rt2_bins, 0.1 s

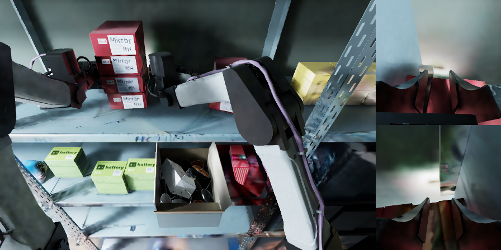R 556 99 55, 99 7 -14, -14 1 -99, 40. L 548 281 70, 99 8 -12, 11 2 99, 39. Camera -94 -2 338, 78 -2 -63, -2 -100 1

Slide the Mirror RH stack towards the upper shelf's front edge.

0 128 128 128 128 128 128 141 128 128 128 128 129 128 142
